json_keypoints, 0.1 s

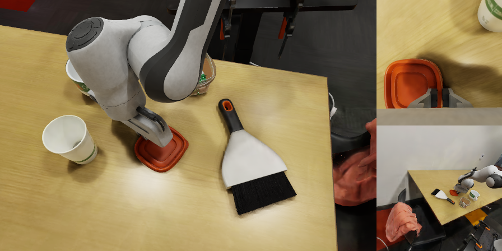R 598 -363 17, 13 16 -98, -61 -77 -20, 7. Camera 862 -252 552, -47 0 -89, 2 100 -1
{"arm": {"points": [582.1, -382.0, 134.4, 606.0, -352.6, 19.7, 589.4, -373.4, 14.1]}}

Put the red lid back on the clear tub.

{"arm": {"points": [581.3, -381.7, 135.8, 603.1, -355.1, 20.4, 591.0, -370.4, 16.3]}}
